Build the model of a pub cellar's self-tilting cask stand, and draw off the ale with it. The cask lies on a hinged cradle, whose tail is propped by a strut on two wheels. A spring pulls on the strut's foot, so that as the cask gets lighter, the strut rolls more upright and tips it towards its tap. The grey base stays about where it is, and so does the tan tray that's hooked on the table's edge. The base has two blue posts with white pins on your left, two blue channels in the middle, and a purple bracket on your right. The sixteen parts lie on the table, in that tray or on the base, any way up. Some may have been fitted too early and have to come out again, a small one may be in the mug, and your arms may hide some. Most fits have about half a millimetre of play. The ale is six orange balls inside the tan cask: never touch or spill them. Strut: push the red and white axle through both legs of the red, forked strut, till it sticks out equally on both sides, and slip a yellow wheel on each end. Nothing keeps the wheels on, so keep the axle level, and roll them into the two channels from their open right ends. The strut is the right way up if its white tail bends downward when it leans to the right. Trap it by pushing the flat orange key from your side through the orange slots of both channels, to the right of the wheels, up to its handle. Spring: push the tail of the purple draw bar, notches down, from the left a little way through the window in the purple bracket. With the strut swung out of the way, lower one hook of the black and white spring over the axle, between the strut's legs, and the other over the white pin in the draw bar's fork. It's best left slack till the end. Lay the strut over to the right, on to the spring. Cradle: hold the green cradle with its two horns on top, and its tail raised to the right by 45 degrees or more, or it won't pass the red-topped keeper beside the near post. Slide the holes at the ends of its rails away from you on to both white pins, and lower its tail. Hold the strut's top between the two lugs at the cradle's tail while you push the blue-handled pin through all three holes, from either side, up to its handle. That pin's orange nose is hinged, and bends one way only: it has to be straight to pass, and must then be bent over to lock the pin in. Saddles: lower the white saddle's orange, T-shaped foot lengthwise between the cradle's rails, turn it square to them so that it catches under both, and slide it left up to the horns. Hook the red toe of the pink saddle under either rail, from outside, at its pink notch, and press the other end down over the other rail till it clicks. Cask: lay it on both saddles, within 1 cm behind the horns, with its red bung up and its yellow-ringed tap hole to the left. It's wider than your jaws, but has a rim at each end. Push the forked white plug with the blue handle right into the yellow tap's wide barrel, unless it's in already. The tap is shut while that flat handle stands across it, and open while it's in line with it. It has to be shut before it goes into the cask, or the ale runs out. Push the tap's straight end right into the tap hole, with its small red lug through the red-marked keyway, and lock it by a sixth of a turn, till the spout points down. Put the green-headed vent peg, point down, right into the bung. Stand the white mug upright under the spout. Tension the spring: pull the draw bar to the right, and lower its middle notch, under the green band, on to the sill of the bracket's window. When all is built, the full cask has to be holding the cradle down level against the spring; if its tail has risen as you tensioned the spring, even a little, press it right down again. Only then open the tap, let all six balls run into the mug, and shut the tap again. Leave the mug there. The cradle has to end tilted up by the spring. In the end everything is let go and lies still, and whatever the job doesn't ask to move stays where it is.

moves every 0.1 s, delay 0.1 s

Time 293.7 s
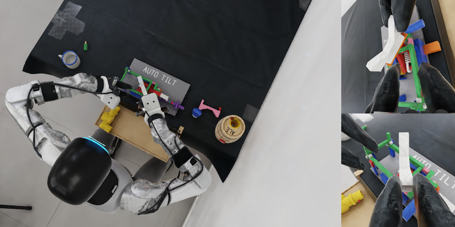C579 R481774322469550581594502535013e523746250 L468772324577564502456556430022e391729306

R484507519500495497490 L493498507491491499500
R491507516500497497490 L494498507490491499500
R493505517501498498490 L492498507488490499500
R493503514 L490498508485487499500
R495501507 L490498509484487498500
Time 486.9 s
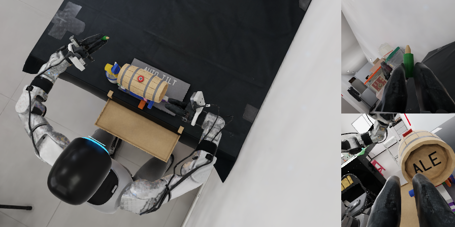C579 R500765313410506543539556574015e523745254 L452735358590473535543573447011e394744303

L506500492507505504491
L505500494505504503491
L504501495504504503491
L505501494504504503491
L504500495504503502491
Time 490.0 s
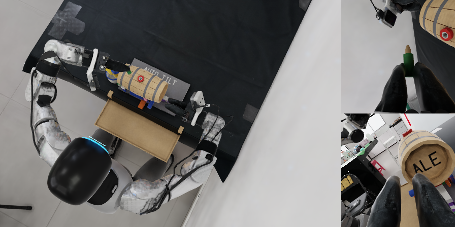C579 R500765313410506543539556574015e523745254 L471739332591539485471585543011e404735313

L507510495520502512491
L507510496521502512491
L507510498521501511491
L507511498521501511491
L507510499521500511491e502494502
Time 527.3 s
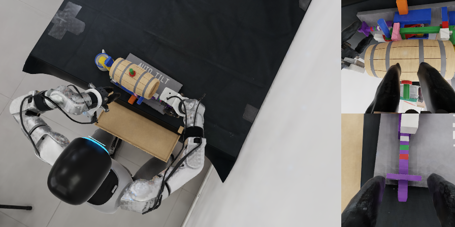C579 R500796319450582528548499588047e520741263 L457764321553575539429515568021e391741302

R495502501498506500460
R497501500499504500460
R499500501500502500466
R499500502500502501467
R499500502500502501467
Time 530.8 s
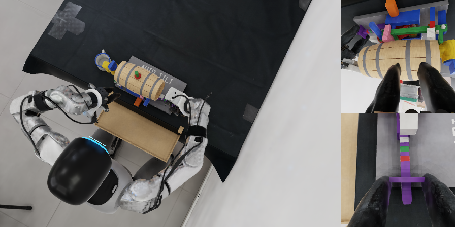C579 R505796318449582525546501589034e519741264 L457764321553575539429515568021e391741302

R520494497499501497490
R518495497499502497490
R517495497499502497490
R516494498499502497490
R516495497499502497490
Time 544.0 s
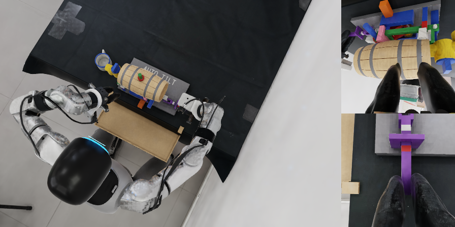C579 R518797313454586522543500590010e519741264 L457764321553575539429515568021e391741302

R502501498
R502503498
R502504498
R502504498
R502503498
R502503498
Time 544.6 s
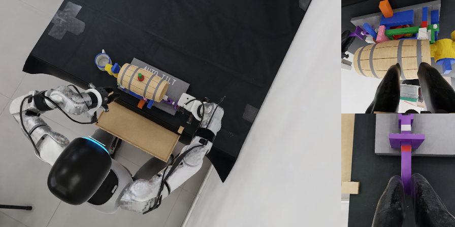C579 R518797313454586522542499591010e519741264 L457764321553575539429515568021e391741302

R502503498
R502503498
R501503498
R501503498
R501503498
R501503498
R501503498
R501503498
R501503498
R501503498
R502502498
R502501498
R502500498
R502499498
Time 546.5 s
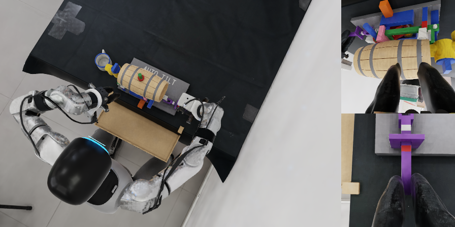C579 R518797313454586522543500590010e519740264 L457764321553575539429515568021e391741302

R502500498
hold
hold
hold
R500501500
R500502500
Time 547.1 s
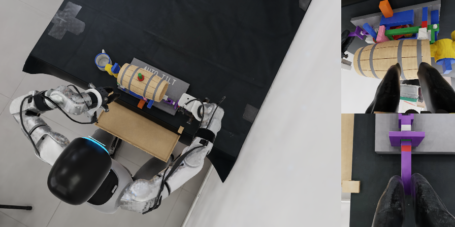C579 R518797313455587522544500590010e519740264 L457764321553575539429515568021e391741302

R500503500
R499504500
R499503500
R499503500
hold
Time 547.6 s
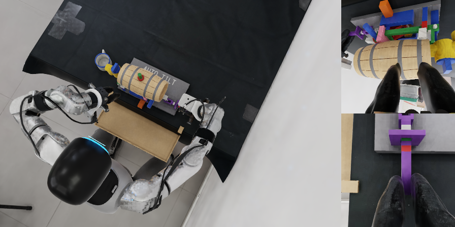C579 R518797313455586522543500590010e519741264 L457764321553575539429515568021e391741302

hold
hold
hold
R499501500500500500514
R499501500500500500513
R499500500500499501510
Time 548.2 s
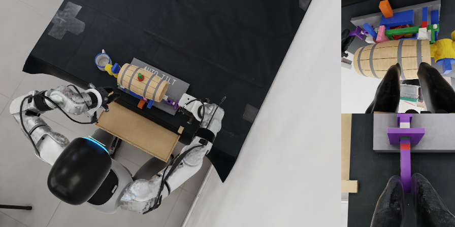C579 R520798312457587522545500589020e519741264 L457764321553575539429515568021e391741302

R495499501501498502500
R495499501
R496498502
R496499502
R498499501
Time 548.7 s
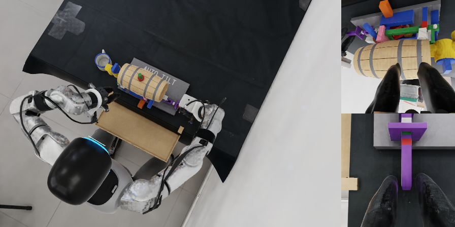C579 R519798312455587522544500590021e519741264 L457764321553575539429515568021e391741302

hold
hold
hold
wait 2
R503493499
R505485498
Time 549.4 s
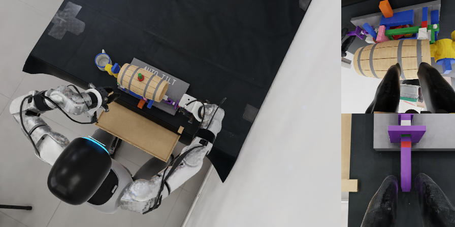C579 R519798312455586523544500590021e520740263 L457764321553575539429515568021e391741302

R505479497
R501476499
R495474500
R490471501
R491480501
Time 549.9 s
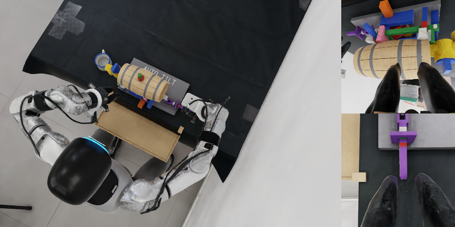C579 R521788311456587523545499589021e524735260 L457764321553575539429515568021e391741302

R493490502
R497497503
R499497503
R499497503
R499497503
R500498502
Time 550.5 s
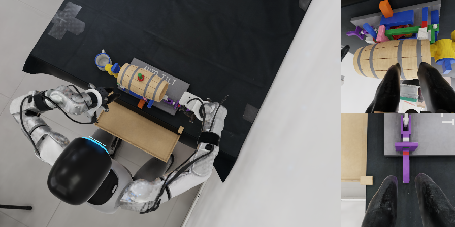C579 R519785311455587522545500590021e525733258 L457764321553575539429515568021e391741302

hold
hold
hold
R487497492502500502479
R475494484504500505479
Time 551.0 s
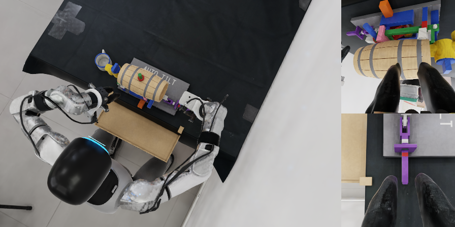C579 R519785311455586523545499589010e526733256 L457764321553575539429515568021e391741302

R477495486503500505491
R469496489505500508500
R465496490507502510500
R473497491505501508500
R470494495507502509500
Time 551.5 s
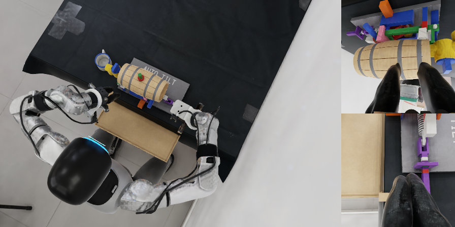C579 R507783305447579530546497589000e529732247 L457764321553575539429515568021e391741302

R467494496508504511500
R461492495509505514500
R462490499510505515500
R468490503510507515500
R471490506509507515500
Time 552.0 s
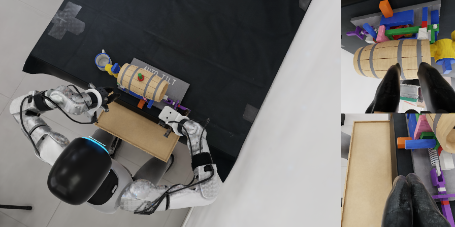C579 R493781304436564544553496584000e529735242 L457764321553575539429515568021e391741302

R478490511508508514500
R482491513507507513500
R488494511505506511500
R494497510503505508500
R499500510502504505500
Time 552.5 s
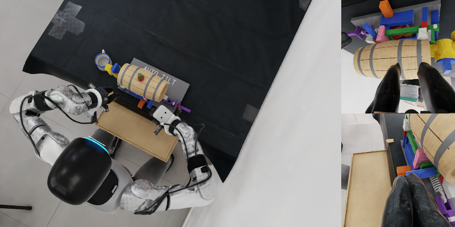C579 R486777309432548555562498578000e528739241 L457764321553575539429515568021e391741302

R501502509501503504500
R501503507501502503500
R501502505501502503500
R500502505501502503500
R500502505500502503500
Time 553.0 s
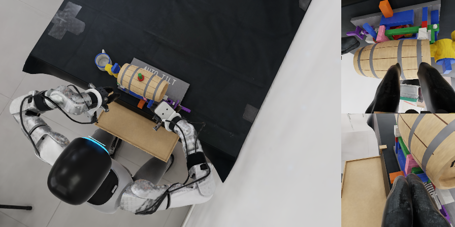C579 R486778313432544559565498576000e527741243 L457764321553575539429515568021e391741302

R500502504
R500501502
hold
Re498505498
Re498505497
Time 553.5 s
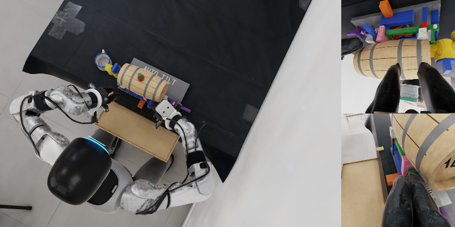C579 R487778315432543560566500575000e527742244 L457764321553575539429515568021e391741302

hold
R499501498
R499501498
R499501498
hold
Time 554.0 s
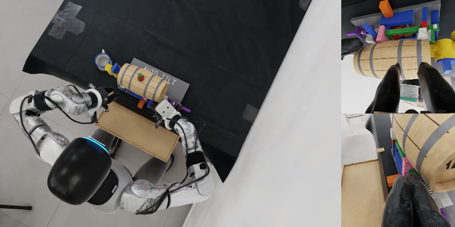C579 R486778314432542560566500575000e526743243 L457764321553575539429515568021e391741302

hold
hold
hold
R498505502
R495509505
R496508505
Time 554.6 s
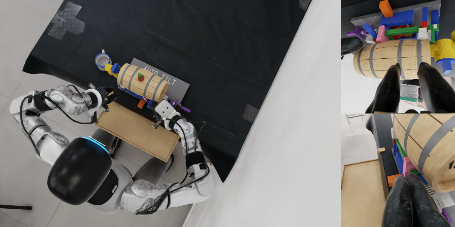C579 R485779315432542559566500575000e526744244 L457764321553575539429515568021e391741302

R496509503
R496508503
R495508503
R497506502
R499506501
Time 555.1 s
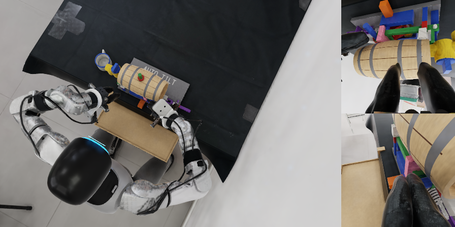C579 R483781316432543559566501575000e525746246 L457764321553575539429515568021e391741302

R499507501
R499508501
R499509500
R500506500
R499504500
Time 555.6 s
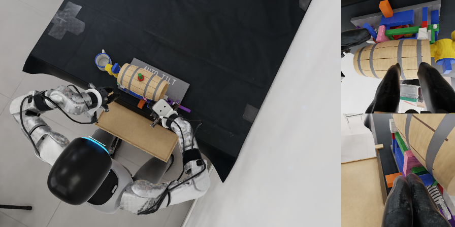C579 R484784317432542560566500575000e524748246 L457764321553575539429515568021e391741302

R499502499
R499502499
R499502499
R499502499
R499502499
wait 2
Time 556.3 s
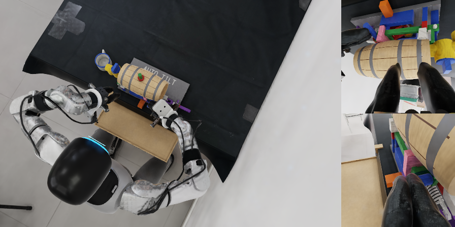C579 R484784317432542560566500575000e524748246 L457764321553575539429515568021e391741302

R500503500
R500506500
R500506500
R501505499
R501505498
R501505498
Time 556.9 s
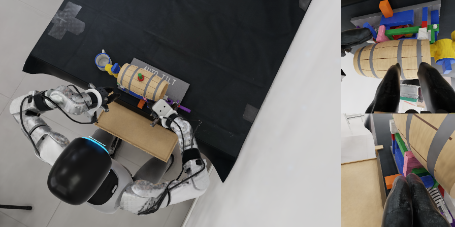C579 R483784317431541560566499575000e523748246 L457764321553575539429515568021e391741302

R501505498
R501505498
R501505498
R501504498
R501504498
R501503498
R501503498
R501503498
R501503498
R500503498
R501502499
R501503499
R500503498
R501502499
R500502499
R501498497
R502493495
R503489493
R504485493
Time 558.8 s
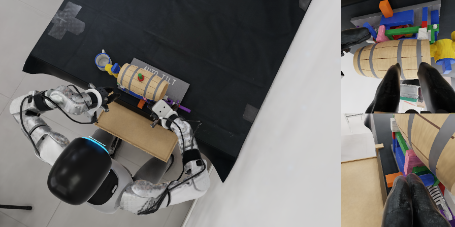C579 R484784315432544559566499575000e524747245 L457764321553575539429515568021e391741302

R507479489
R509473485503500503500
R509466485506499504500
R507465485506498504500
R503470493507498503500
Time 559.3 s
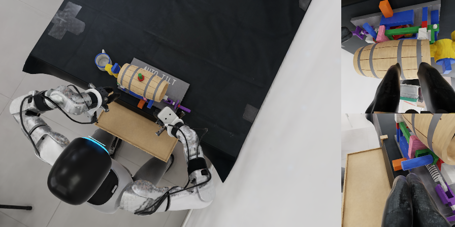C579 R490780306434548558567502574000e527742238 L457764321553575539429515568021e391741302

R498477500507499503500
R495483505506499503500
R497485506505500502500
R498485506505499502500
R499485506506499502500
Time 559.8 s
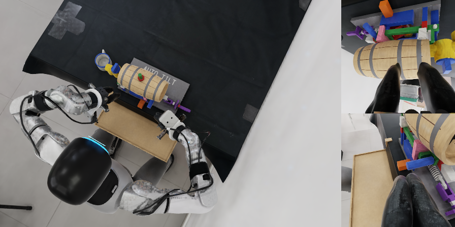C579 R490777305432546558566503575000e528739235 L457764321553575539429515568021e391741302

R499488505505500502500
R500493504503500501500
R500497502
hold
hold
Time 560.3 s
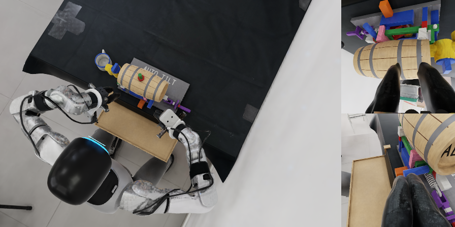C579 R490775306432542559566500575000e528739236 L457764321553575539429515568021e390741302

hold
hold
L498496503496496497540
L496492506492492494540
L495491508488489491540
L496492509487488490523
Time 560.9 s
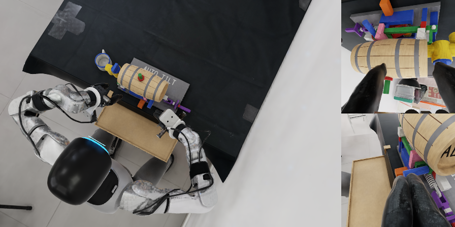C579 R489774306432542560566500575000e528739236 L455763322554575538425524562066e389741301

L496494509487487490511
L496495509488487490500
L496496509487487490500
L496497509487487490500
L496497509487487490500
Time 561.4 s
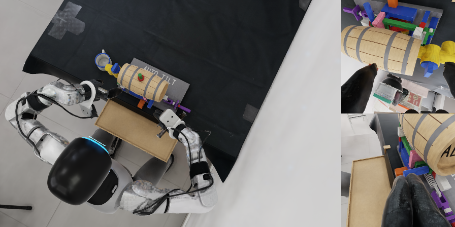C579 R490775306432542560566500575000e528739236 L453762326557575534419544540077e387742298

L496498509487488490500
L496498509488488490500
L495499509488488490500
L495500509487487490500
L495500509487487490500
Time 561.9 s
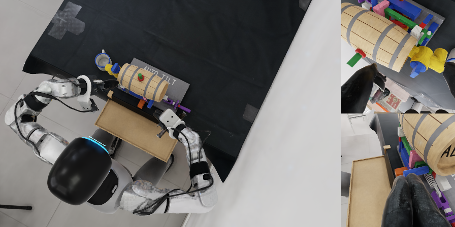C579 R490775306432542560566500575000e528739236 L451763330561573531421559515077e386744295

L496500509487487490500
L495500509487487490500
L495501509487487490500
L495502509487488490500
L495502509488488490500
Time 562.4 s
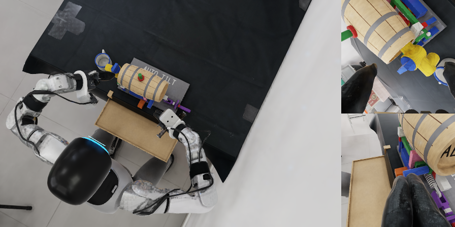C579 R490775306432542560566500575000e528739236 L449764333565570530430570488077e386747292

L495502509488488490500
L495502509487487490500
L495502509487487490500
L495503508487487490500
L495504508487488491500
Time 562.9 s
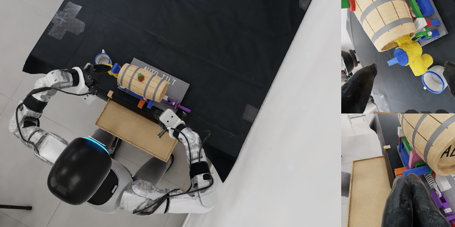C579 R489775306432542560566500575000e528739236 L446766337569566530445574462077e387749290

L495504509488488491500
L494504509487488491500
L495504509488487490500
L495504508487487490500
L495505508487487490500
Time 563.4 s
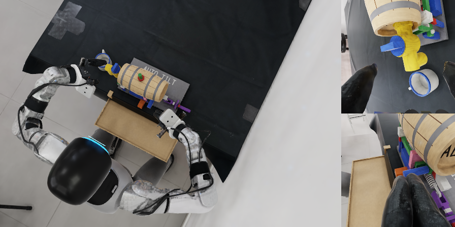C579 R489775306432542560566500575000e528739236 L444769341572563531464571440077e388752289

L494505509487488491500
L494506509488488491500
L495506509488488490500
L496505509488488490500
L496505509488488490500
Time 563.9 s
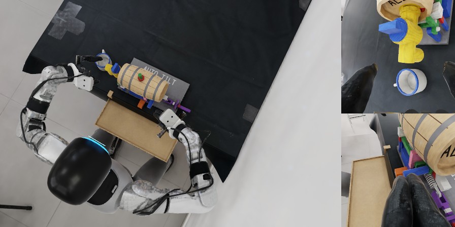C579 R489775306432542560566500575000e528739236 L441773345574559533486561422077e390755288

L496505509488488490500
L495506509488487490500
L495506510488487490500
L495507510488488490500
L496507510488488490500
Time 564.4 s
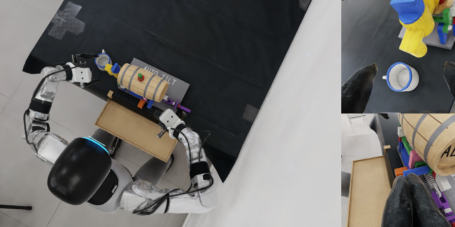C579 R489775306432542560566500575000e528739236 L439777348575556536509545411077e393758287

L496508509488488490500
L496509509488488491500
L496509509489488491500
L496509509489488491500
L496510509488487490500
